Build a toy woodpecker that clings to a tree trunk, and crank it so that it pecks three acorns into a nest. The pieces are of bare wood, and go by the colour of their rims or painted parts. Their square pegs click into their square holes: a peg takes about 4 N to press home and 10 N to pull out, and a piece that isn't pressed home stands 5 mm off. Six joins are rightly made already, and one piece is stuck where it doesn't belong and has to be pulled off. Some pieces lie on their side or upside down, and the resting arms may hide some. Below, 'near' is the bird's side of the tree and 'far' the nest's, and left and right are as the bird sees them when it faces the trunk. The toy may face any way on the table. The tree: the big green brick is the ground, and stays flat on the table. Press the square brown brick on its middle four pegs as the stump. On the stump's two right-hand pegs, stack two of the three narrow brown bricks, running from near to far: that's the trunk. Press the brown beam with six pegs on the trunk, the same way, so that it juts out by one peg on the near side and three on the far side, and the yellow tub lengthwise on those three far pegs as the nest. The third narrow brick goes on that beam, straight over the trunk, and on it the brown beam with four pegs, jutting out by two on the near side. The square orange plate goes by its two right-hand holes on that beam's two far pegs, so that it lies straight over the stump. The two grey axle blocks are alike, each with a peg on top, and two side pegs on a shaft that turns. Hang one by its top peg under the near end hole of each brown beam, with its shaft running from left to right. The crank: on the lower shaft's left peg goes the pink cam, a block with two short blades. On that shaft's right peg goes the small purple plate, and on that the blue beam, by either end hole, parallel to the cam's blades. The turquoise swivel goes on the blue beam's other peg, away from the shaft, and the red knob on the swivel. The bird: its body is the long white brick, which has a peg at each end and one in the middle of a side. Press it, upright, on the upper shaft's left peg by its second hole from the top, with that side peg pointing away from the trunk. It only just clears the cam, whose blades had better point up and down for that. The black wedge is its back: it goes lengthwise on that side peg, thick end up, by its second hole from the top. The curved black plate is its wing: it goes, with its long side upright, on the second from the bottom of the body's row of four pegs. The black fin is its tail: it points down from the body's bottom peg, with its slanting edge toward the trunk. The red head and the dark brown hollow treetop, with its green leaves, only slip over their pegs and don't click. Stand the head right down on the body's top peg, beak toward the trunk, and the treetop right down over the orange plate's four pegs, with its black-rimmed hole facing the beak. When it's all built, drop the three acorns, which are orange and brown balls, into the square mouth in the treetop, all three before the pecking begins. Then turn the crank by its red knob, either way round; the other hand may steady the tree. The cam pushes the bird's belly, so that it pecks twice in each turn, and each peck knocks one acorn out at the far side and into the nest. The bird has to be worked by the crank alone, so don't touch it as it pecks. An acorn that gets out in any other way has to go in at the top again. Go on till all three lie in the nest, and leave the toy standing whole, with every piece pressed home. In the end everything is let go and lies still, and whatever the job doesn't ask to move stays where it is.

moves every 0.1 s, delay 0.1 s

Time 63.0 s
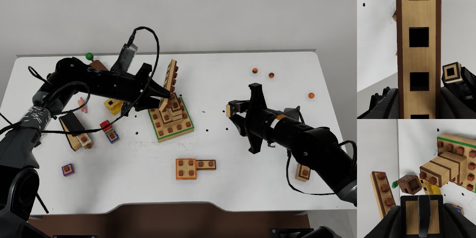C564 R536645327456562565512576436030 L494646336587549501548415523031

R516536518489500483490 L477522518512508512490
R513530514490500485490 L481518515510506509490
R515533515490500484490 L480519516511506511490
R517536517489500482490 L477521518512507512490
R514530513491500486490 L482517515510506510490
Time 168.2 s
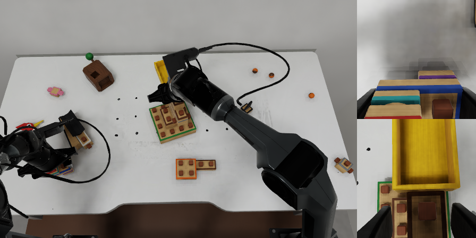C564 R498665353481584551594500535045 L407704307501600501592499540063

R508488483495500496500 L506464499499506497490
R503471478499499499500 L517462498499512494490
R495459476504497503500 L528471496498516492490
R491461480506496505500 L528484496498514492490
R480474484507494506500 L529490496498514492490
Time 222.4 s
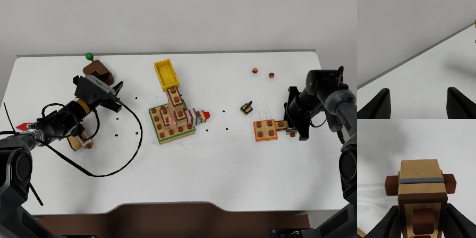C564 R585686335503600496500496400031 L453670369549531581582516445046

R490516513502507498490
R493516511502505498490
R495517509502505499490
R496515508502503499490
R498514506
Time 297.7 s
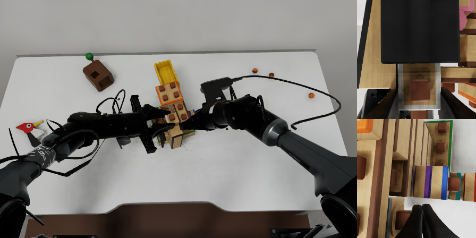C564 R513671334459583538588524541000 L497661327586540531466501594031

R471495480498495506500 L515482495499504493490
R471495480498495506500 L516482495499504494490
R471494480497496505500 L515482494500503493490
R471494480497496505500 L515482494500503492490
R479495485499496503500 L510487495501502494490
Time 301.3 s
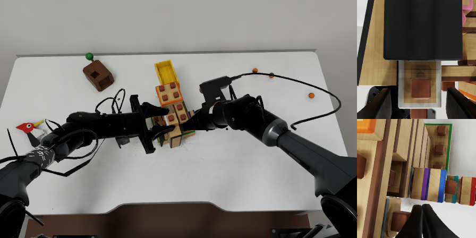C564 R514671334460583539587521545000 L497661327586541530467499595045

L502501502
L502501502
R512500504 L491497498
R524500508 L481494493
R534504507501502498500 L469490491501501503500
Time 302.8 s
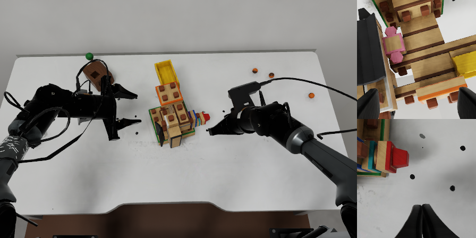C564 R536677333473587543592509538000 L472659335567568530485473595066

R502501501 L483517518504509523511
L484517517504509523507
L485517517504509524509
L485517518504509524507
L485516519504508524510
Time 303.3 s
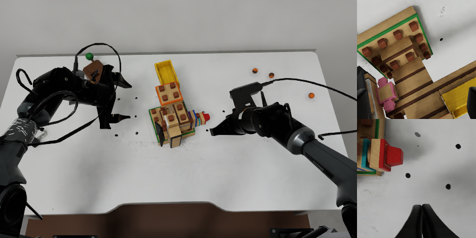C564 R537677333474587543592508538000 L465664343546584529506464593082

L484516519504508524507
L484516519504508524509
L485516519504508524506
L485516519504508524508
L485516520504508524505
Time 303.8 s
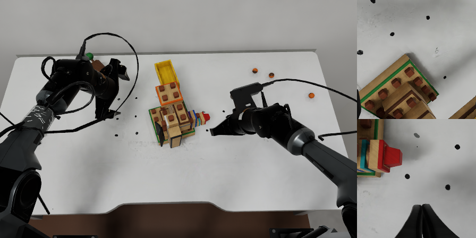C564 R537677334474586544592509537000 L459668351523592531526463589095

L484516520504508524500
L484516520505508524500
L484516521505508524500
L485515523505508524500
L486514525506508524500
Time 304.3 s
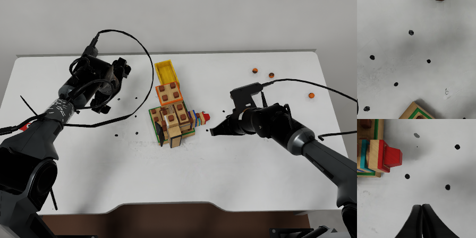C564 R537677334474586544592509537000 L451674359494593536549471582099

L486514526506508524500
L485515526506509524500
L485516527506509524500
L485516528506509524500
L487516527506509522500
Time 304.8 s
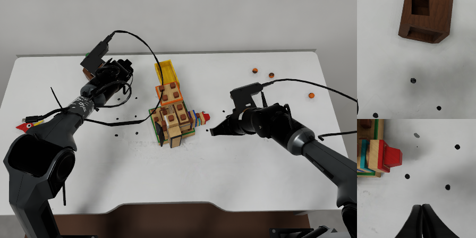C564 R537677334474586544592509537000 L444679369469584544565485575099

L491512520504507516500
L493511517503506513500
L495510514502505511500
L496510513502505510500
L497509511502504508500
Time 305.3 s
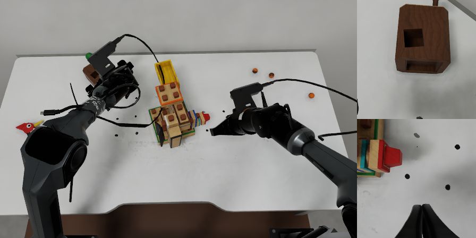C564 R537677334474586544592509537000 L439683376456574551572496569099

L498509509501503505500
L499509508501503503500
L498509508
L497509508
L495509507
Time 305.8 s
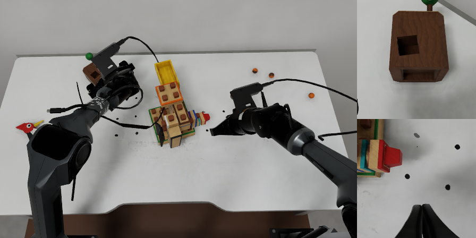C564 R537677334474586544592509537000 L439686379454571554575499566099

L496507505
L496505503
L498503502
L499503502
L499503502
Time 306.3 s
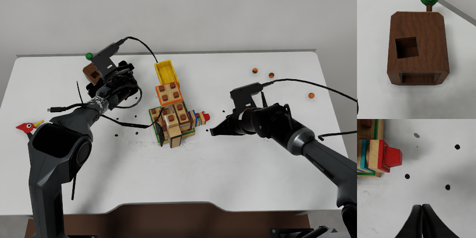C564 R537677334474586544592509537000 L438687380454571554575499566099

L499503502
L499503502
L499502501
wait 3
L496506505
L492512509
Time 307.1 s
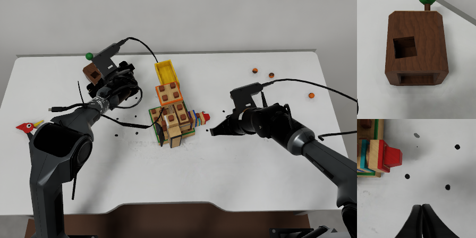C564 R537677334474586544592509537000 L438688380454570554576499565099

L489517512
L487519513
L488519514
L489517514500500501500
L493512509
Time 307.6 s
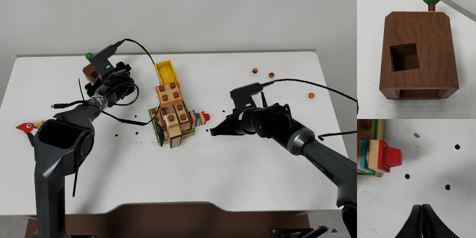C564 R537677334474586544592509537000 L433695385454571554576499565099

L494509508
L495508507
L495507507
L496505505
L496505504
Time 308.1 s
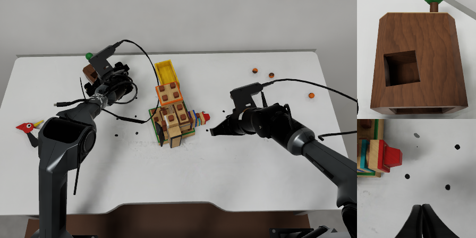C564 R537677334474586544592509537000 L431699388454570554576500566099

L496505504
L496505505
L496506505
L496505504
L498503502499501500460
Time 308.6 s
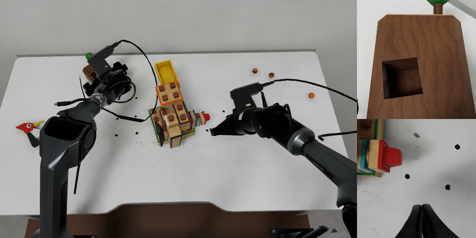C564 R537677334474586544592509537000 L429701390454570554575499566099

L499501501499501500460
L500499501499501501460
L500500500499500501460
L500500500499500500460
L500500499499500500460
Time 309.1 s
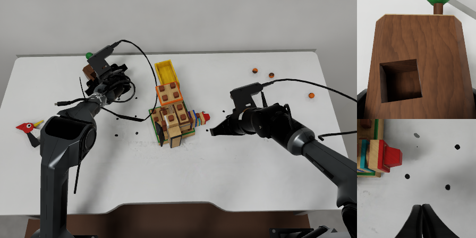C564 R537677334474586544592509537000 L429702391454570554576499566072

hold
hold
hold
hold
hold
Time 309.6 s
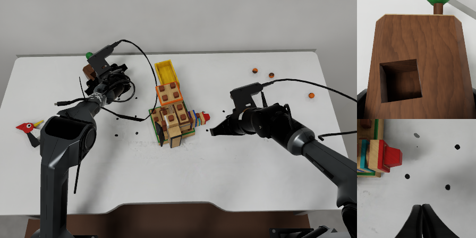C564 R537677334474586544592509537000 L429702391454570554576499565072

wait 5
R496485496497503507500 L500485498
R492470491493505514500 L501470497500500498490
R489460488490507519500 L510455486501501491490
R487456488489507521500 L520441478503502485490
R489463490490506519514 L526443476505503482490
R491469491491504517513 L529451477505504482490
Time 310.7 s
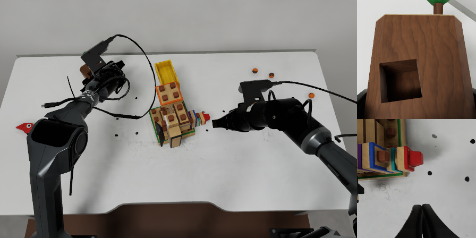C564 R535666330462584539592529527001 L430691385460576551574494567072

R492473492491504515509 L531460479505505483490
R494480494494502510500 L526472487504505489490
R493476493493503513516 L529468483505505486490
R493470492491504517516 L534461477506506482490
R491464491489505521523 L540455470507507477490
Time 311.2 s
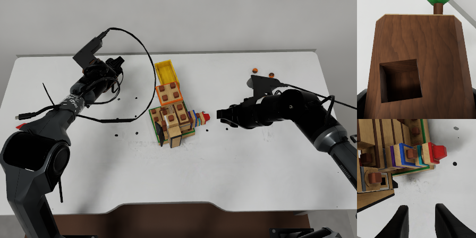C564 R533658328450580533587547517023 L439679375476582552572479566072

R490461490488505522515 L543451469508507474490
R489461489488505522522 L543452470508507474490
R490461489488505522516 L542454470508506474490
R490461489488505523524 L541455470508506475490
R490461489488504523516 L540454470509506475490
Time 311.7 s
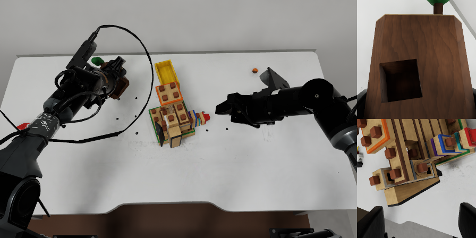C564 R531645325432568527571571499061 L453664360507583555563453562072

R489460489488504523524 L539454470510506475490
R489459489488503523517 L538453471510505474490
R489457489488503524519 L538452471510505474490
R489456489489503524511 L537451470510505474490
R487455488489503524506 L537451469510505474490
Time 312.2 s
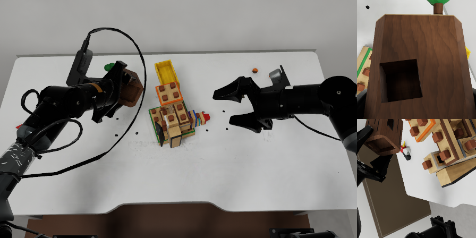C564 R528632321417550524547586480096 L467650345537573558547432556072

R486455488489503524500 L536451469510504474490
R484458488488501523500 L536450468509504474490
R482461488488499522500 L535449468509504475490
R480470490490497518500 L531452471508504477490
R479478492491495515500 L527456474507503479490
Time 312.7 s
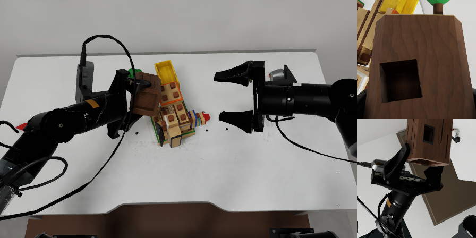C564 R522616319407528524519592465099 L483635330563552557525416549072

R481485495493495512500 L522461477507502482490
R481492499495497508500 L521462478506502483490
R481497503496498506500 L520463479505502484490
R485499505497499504500 L515469485505501487490
R491500506498500503500 L512472487504501489490
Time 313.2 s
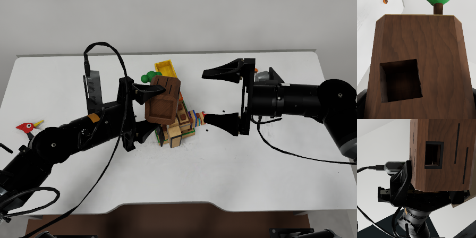C564 R515612316403518518510591460099 L494623319577535554509411545072

R495499504 L510474489504500490490
R497499503 L509476490504500491490
R498499503 L507477492504499492490
R498499502 L505480494503499493490
R498499502 L504481495503499494490
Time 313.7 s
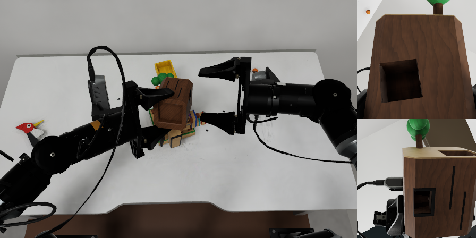C564 R514612317404518519509591459099 L499617313582526551502410544072

R498499502 L503482497502498494490
R498499501 L503482497503498494490
L502481498503498494490
L502481498503498494490
L502481498503498494490
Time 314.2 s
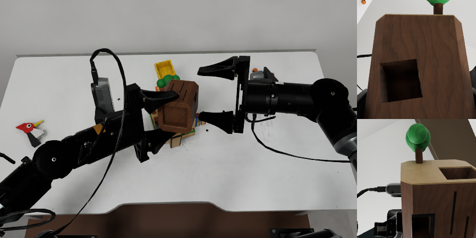C564 R513612318403517519508590458099 L501615311584524549499410544072

L500482500503498495490
L498484502503497495490
L497485503503497496490
L497485503503497496490
L497486503504497497490
